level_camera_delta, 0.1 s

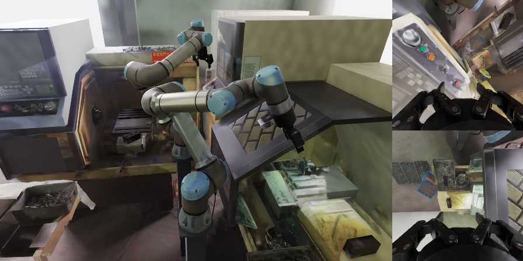R 372 472 779, 47 88 7, -11 -1 99, 88. L 55 398 1706, 15 94 32, -87 -3 50, 87. Camera 1223, 0 47 88, 100 0 0

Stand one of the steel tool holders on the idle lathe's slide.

L493498507500498500500
